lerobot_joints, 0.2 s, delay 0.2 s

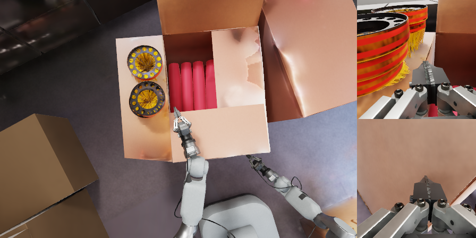R joints -51 62 -25 47 15 33 5, 490 -152 404, 81 46 -37, 58 -75 32, 0. L joints 15 -66 12 -64 -49 11 -29, 851 253 838, 97 12 -22, 12 -99 1, 0. Camera 723 268 1794, 8 -2 -100, -24 -97 0
{"right_j1.pos": -51.2, "right_j2.pos": 61.6, "right_j3.pos": -24.9, "right_j4.pos": 46.5, "right_j5.pos": 14.9, "right_j6.pos": 33.3, "right_j7.pos": 5.0, "right_grip.pos": 0, "left_j1.pos": 14.6, "left_j2.pos": -66.3, "left_j3.pos": 12.4, "left_j4.pos": -64.1, "left_j5.pos": -49.3, "left_j6.pos": 11.2, "left_j7.pos": -28.5, "left_grip.pos": 0}

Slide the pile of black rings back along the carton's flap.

{"right_j1.pos": -51.2, "right_j2.pos": 61.6, "right_j3.pos": -24.9, "right_j4.pos": 46.5, "right_j5.pos": 14.9, "right_j6.pos": 33.3, "right_j7.pos": 5.0, "right_grip.pos": 0, "left_j1.pos": 7.8, "left_j2.pos": -70.1, "left_j3.pos": 14.6, "left_j4.pos": -51.0, "left_j5.pos": -50.0, "left_j6.pos": 9.5, "left_j7.pos": -23.0, "left_grip.pos": 0}
